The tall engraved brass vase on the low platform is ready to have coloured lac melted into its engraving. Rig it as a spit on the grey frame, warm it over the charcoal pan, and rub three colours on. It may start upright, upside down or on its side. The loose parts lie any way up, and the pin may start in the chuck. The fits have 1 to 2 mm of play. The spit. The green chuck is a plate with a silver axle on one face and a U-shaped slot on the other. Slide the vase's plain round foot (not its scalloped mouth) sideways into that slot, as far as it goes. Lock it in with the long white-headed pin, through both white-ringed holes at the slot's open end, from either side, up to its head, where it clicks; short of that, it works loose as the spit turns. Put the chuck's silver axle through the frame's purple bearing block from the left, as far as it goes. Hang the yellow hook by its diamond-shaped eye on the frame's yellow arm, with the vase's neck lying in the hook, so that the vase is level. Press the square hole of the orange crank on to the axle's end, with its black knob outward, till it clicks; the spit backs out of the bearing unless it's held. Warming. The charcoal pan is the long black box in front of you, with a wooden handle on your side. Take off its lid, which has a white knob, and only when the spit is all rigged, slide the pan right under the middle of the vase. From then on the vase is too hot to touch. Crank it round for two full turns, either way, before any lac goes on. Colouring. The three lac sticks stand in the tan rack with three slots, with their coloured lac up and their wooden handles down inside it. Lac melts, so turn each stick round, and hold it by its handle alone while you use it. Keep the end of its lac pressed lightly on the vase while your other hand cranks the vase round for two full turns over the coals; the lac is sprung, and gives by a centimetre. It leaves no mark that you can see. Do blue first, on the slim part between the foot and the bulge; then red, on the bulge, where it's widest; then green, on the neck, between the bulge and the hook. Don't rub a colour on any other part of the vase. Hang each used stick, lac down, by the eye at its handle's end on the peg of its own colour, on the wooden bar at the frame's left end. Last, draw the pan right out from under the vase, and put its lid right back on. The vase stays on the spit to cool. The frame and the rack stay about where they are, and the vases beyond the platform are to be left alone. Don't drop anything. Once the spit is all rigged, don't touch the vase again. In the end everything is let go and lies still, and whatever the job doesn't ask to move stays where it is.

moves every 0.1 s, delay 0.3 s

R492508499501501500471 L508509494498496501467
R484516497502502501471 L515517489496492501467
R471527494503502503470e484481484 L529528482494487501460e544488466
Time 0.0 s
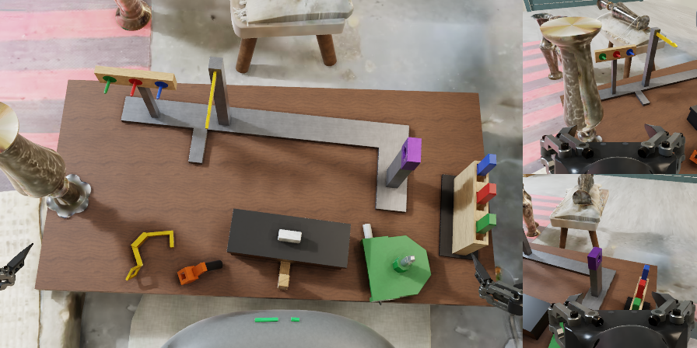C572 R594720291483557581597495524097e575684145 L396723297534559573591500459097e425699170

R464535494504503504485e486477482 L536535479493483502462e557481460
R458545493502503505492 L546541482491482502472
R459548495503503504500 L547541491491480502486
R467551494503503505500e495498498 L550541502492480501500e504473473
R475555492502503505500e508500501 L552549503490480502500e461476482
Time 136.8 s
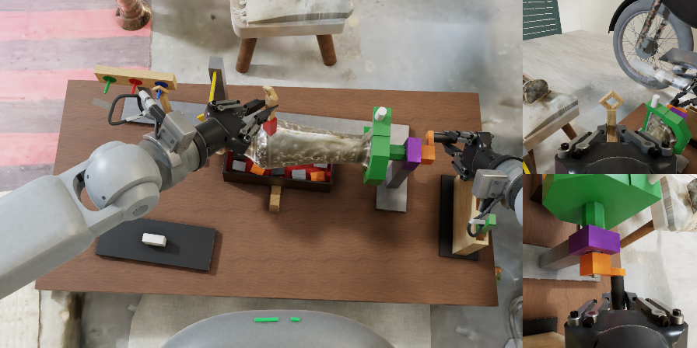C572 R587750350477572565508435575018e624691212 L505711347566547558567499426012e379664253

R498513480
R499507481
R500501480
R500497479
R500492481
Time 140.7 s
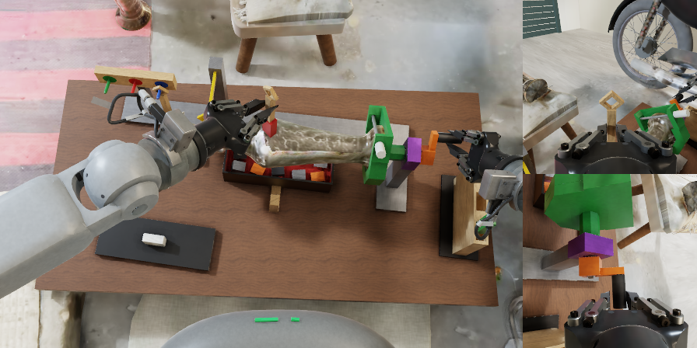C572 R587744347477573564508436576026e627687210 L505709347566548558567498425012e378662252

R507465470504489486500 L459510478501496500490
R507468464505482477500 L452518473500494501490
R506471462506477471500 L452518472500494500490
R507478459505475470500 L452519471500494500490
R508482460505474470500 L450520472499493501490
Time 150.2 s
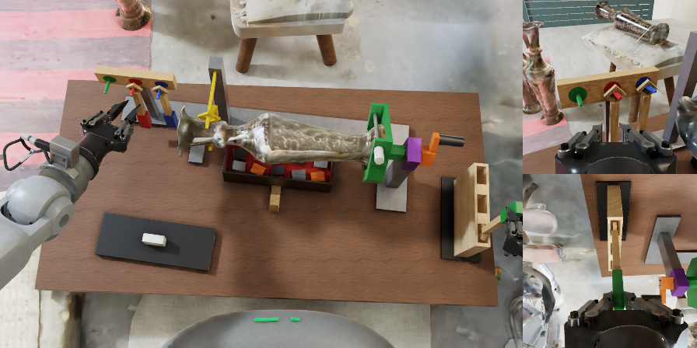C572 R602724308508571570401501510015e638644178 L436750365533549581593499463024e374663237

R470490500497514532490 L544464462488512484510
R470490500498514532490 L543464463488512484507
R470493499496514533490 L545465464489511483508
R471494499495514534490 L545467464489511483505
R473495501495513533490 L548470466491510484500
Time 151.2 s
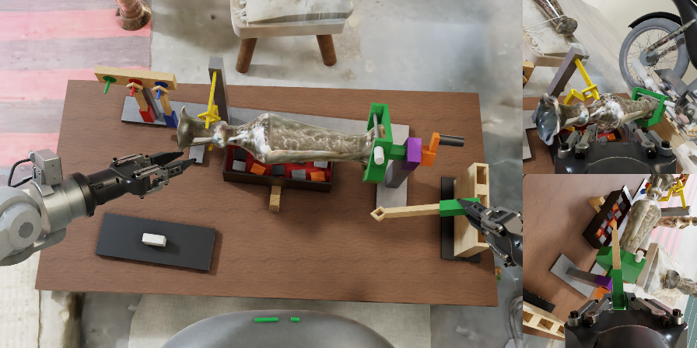C572 R576713307460564565464423553015e629660170 L471722327578543545562441448037e367644228

R473506508489511534490 L562487480502500483500
R473510510487512534490 L561490482502500484500
R472511511487511532490 L561489486503499484500
R472511511487510530490 L560489489503498484500e532561497
R479508509491507522490 L553491498502499485500e537559497
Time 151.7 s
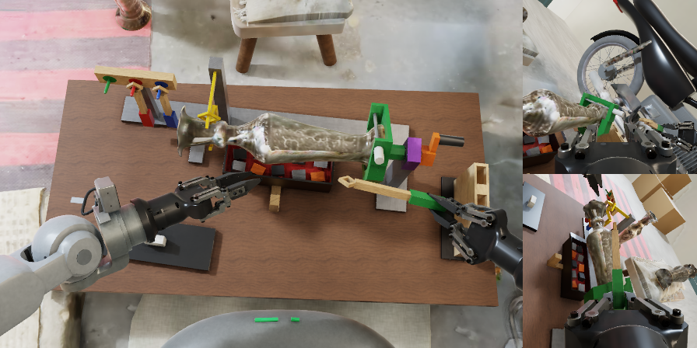C572 R563715310440545566525432569015e626668171 L501714316589519542541426447037e372662229

R485504506495505515490 L545491508502498487500
R492500504498503508490 L530493512503498491500
R496498502 L521495509502499494500
R499496502 L508497507501499497500
R499495502 L502497502
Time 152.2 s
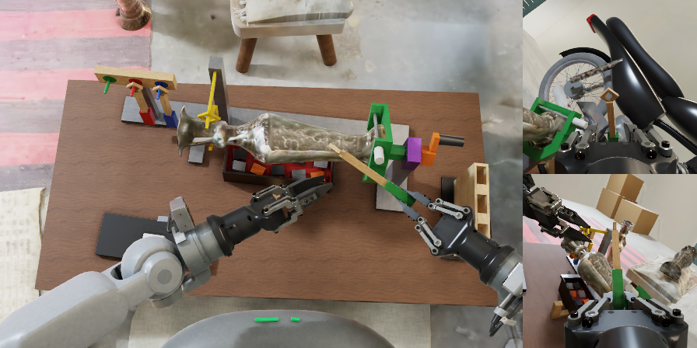C572 R554720314434531569557461572015e622679174 L528710314590495544522420445037e387688231

R499495502 L499497501
R499495502 L500496501
R499495502 L500496501
R499496501 L500496501
R499497501 L500496501
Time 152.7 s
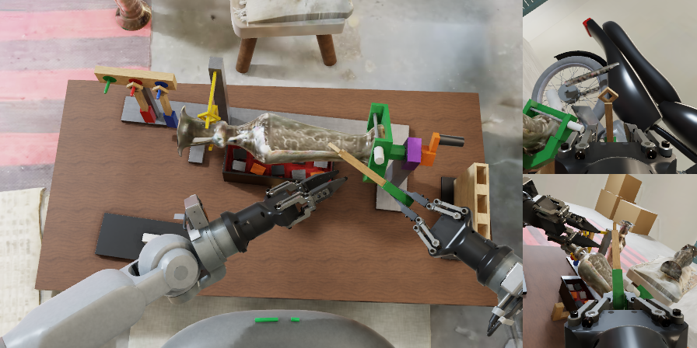C572 R554721314434531569558462572015e621679174 L532710316589491545520419445037e392693232

R499498500 L500495501
R499498500 L500496500
L500497500
L500497500
L500497500
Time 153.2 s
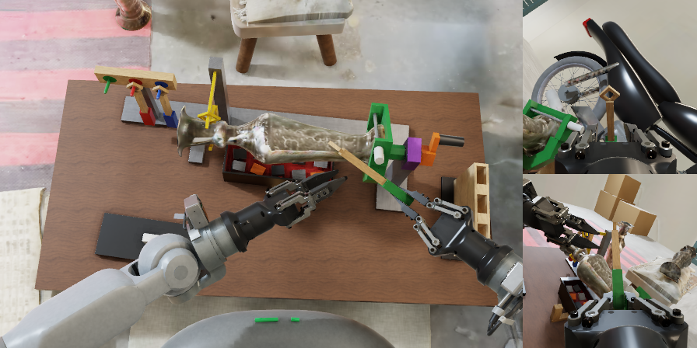C572 R553720314434530569558462572015e621680174 L532710316589491545520419444037e392693232

L500497500
L500497500
L501497500
L501498500
hold
hold
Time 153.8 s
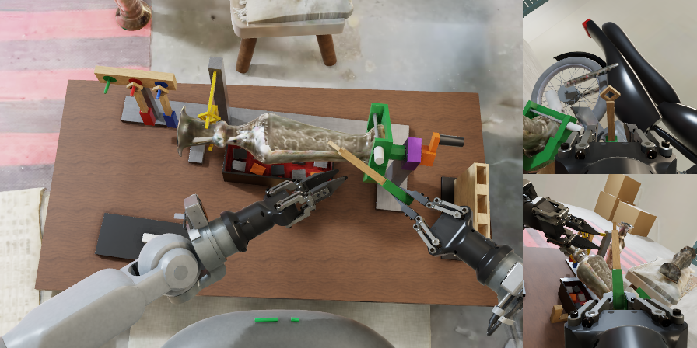C572 R553720314434530569558462572015e621680174 L532710316589491545520419444037e392693232

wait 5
L510498507500501499500
L521497513500501498500
L523498513499501498500
L519501510
L509502506499501500463
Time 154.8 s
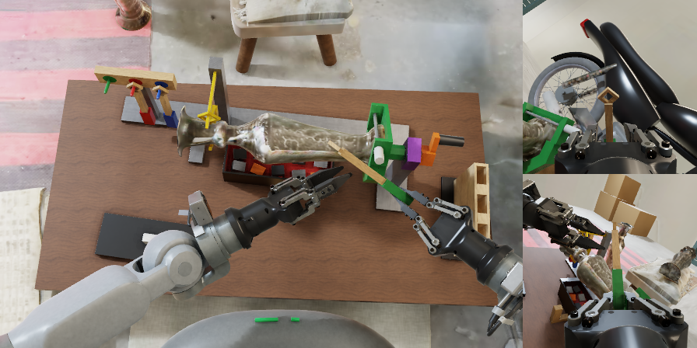C572 R553720314434530569558462572015e621680174 L535708318589489544518419444037e394694233

L502503502500501500463
L500504500500500500475
L500502499500500500490
L500502499499500500490
L500502499499500500490
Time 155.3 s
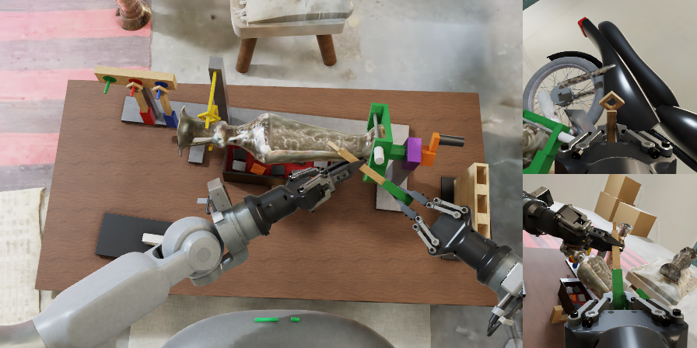C572 R553719314434530569558462572015e621680174 L541707322589488543516419444011e400698238

L500502499
L500502499
L500502499
L500502499
hold
hold
R500500500500500500530
R500500500500500500530
R500500500500500500524
R500500500500499500508
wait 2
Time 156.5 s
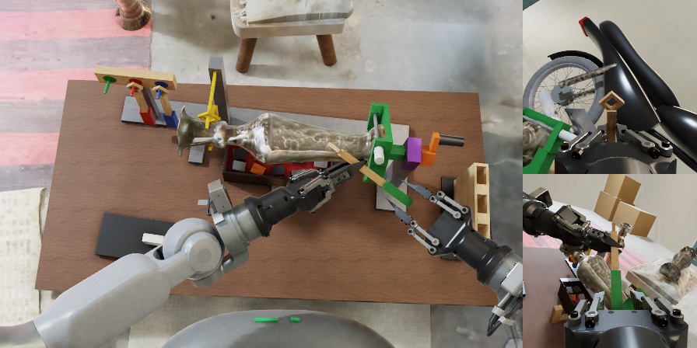C572 R553719314434530569558462572040e621679174 L541708321589488543516418445011e400699237

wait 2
R509496491
R517492481
R524489479500501498500
R527488480501501497500
R526497498501500491500 L495498501502500502490
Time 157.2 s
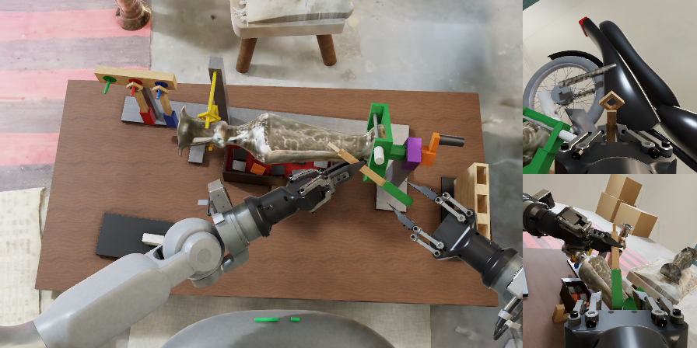C572 R555719312433530568558462573044e622677173 L541708321589488543516418445012e400698237

R524507516500500485500 L491497502504500505490
R526515532499498477500 L480494506509499510490
R530521541499498472500 L472491507513499513490
R531524545499497469500 L458488511518499519490
R531527544498497468500 L451486513522498523490
